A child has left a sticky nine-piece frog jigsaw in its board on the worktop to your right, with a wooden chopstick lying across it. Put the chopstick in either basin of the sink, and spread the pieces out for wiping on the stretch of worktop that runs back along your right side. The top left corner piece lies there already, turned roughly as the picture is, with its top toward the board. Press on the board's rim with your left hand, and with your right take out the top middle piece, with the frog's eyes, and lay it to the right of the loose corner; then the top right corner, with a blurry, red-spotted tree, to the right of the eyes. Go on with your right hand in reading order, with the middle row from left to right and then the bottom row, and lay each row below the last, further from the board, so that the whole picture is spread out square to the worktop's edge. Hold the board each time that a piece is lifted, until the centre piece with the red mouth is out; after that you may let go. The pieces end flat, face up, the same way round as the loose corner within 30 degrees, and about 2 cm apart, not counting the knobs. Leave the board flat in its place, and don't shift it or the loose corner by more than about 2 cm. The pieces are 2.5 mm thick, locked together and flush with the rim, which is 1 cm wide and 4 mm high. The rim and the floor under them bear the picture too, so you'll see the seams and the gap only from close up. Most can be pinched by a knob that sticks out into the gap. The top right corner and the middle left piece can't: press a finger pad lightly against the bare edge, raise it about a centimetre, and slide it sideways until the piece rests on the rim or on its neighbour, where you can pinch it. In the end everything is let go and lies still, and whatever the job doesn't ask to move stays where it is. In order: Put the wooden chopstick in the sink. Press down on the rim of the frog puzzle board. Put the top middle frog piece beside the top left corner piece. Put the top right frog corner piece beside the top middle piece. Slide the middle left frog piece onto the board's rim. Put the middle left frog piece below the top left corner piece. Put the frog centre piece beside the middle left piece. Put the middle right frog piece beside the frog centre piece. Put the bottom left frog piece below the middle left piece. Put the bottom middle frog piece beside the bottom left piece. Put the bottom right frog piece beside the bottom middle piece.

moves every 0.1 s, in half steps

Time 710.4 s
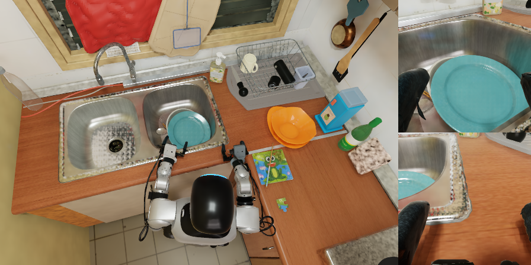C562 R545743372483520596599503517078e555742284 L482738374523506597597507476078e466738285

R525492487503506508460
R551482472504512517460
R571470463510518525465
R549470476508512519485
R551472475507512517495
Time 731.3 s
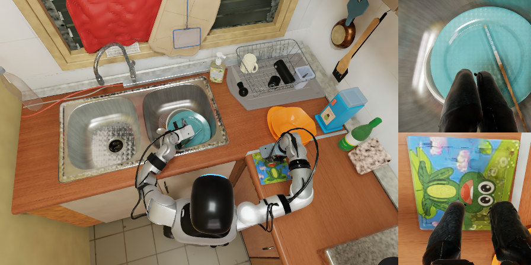C562 R587729347493600502479497598022e588682300 L492740384537566566541552425000e455718318

R497504509 L558462450509516499500
R499502506 L540472467509510499500
R500502507 L540472467509510499500
R500502507e491486508 L546472461509510499500
R500502510501502494500e491484511 L557464453509514499500
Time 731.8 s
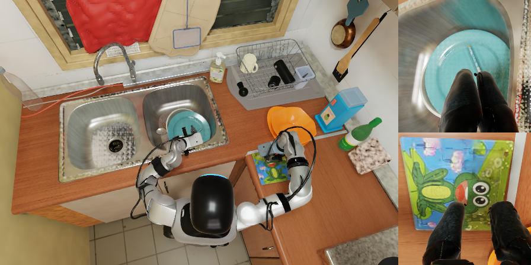C562 R586728349495600503480496598022e587681302 L503735374544563564533555423000e456719318

R499506503 L543470468508510497500
R500512500495502496500 L543474468508512497500
R496504508 L551478462509514496500
R495502511 L564474455512518496500
R498502511499502496500 L567480456513522498500
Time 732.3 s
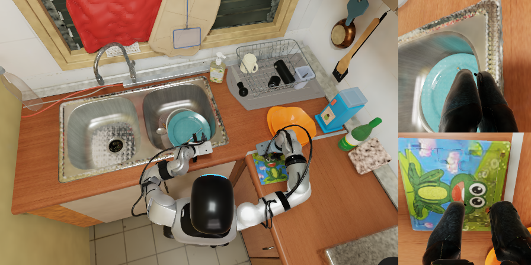C562 R585729351496600502480498598022e586680303 L515731364552560561523559422000e460719320

R497502509 L568486458515524497500
R497504509 L567492460515524497500
R500502510499502496500 L569494462515526497500
R500502510e489488512 L571494463515528497500
R500502510501502494500e489486512 L571494463515528497500
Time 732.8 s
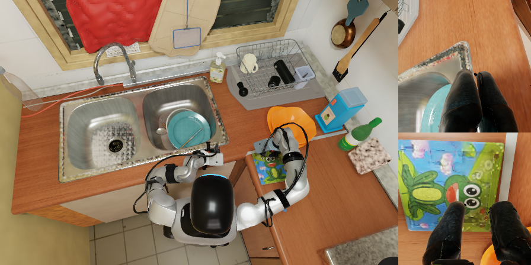C562 R583729353499600502480498598022e584679306 L530732354564556553507565424000e466721321

R498506508 L571496463517528496500
R499510506497502495500 L571498463517528496500
R497506509 L570498464515526497500
R500510507 L571496463515528497500
R502514506 L571498463515528497500
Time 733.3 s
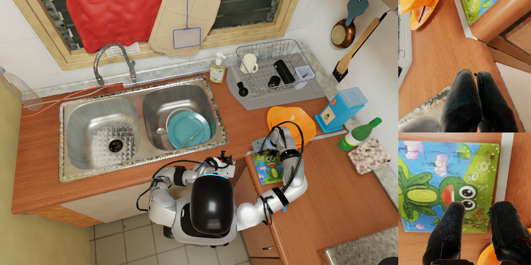C562 R583730354500600501480499598022e583678307 L543733346574551544493571430000e472722322

R501516504 L570498464514528495500
R501520504 L571498463514528495500
R502524503 L574498463514528495500
R501526502 L573500461514526495500
R501526502 L573504464512524496500
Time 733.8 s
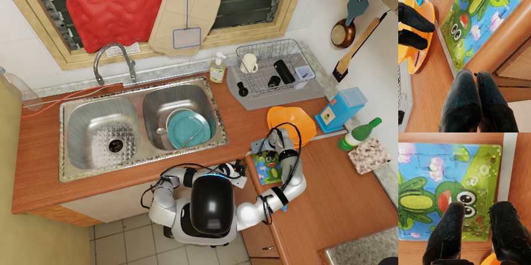C562 R582735355500600501480499598022e583680309 L560735336583548530477577441000e481722322

R503526501 L573510464512522496500
R503526501 L575512465511522495500
R503526501 L572516467509518496500
R503522501 L565516472507516495500
R504520502 L556516478507512495500
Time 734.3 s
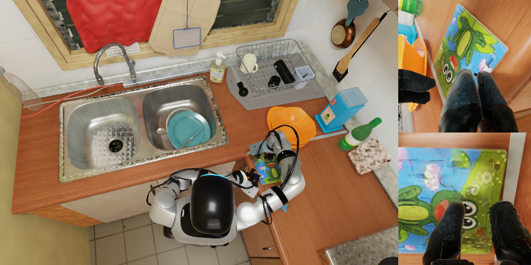C562 R582741355499600501480499598022e583682310 L574740328587546521469581450000e491721320

R504516502 L546512482504510495500
R506510501 L530504487501506494500
R507508500 L524502488499504496500
R507510500 L522504490499504496500
R507512500 L522506487499504496500
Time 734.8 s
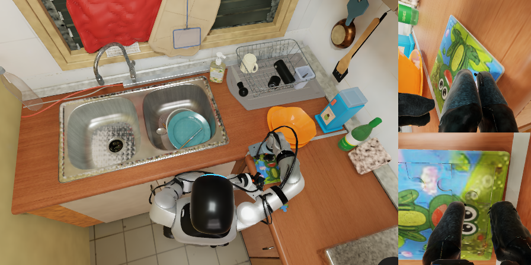C562 R582743355499600501480499598022e582683310 L579744326587545518467583454000e495721318

R506510501 L521504488498504494500
R506510501 L521502488497504495500
R508506502 L516498489497502495500
R508510502 L511496492497502495500
R507514500 L507492493497500495500
